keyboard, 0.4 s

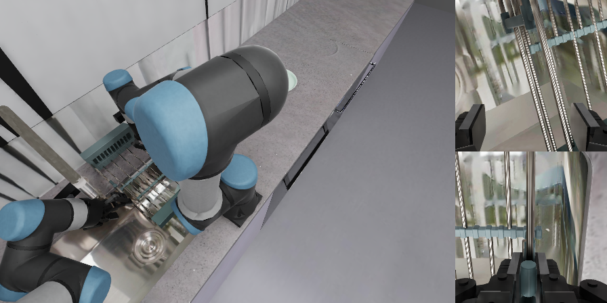R -266 732 517, 15 98 -11, 63 -1 77, 9. L -327 715 277, 29 87 41, 74 -48 48, 55. Camera 1077, 0 83 56, 100 0 0

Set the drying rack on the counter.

R> a4 r5 w5 x9 L> a2 r3 s3 i1 e3 j1 z9
